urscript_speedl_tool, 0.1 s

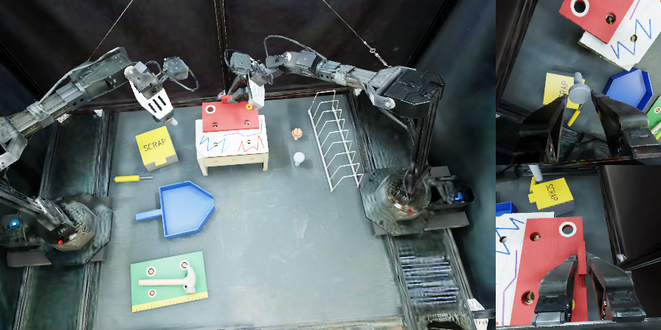R -66 820 603, -79 61 -6, -8 0 100, 10. L -237 767 508, 18 98 10, 60 -3 -80, 31. Camera 983, -1 91 42, 100 2 0

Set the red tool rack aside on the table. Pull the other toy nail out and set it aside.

speedl(in_tool([0.000, 0.000, 0.000, 0.00, 0.00, 0.00]), a=5) # right
rq_move(255) # right
speedl(in_tool([0.009, -0.020, 0.023, 0.02, -0.06, -0.72]), a=5) # left
rq_move(255) # left
